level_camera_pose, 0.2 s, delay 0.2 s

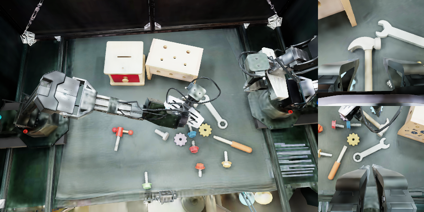R 279 592 265, -42 91 -4, -8 1 100, 3. L 115 779 260, 34 82 46, 80 0 -60, 44. Camera 825, 0 94 33, 100 0 0
R570648316458591496492501600003 L529695315534582546580500440044

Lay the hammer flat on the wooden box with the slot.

R570648316458591496492501600002 L528702316533582546581500441045
